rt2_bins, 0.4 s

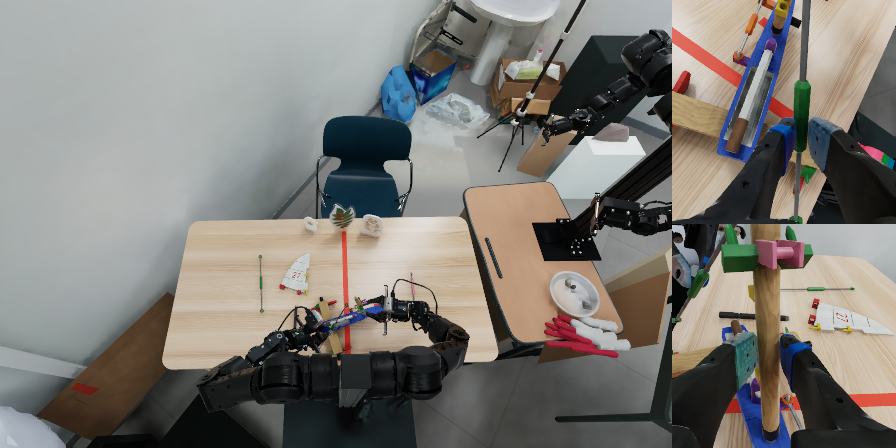R 246 -61 148, 13 99 -6, 99 -13 8, 13. L 174 50 139, 30 -78 -56, -83 -50 26, 9. Camera -97 46 1329, 49 -3 -87, -4 -100 1

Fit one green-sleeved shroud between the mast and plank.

0 128 128 128 128 128 128 255 126 116 125 125 125 123 255
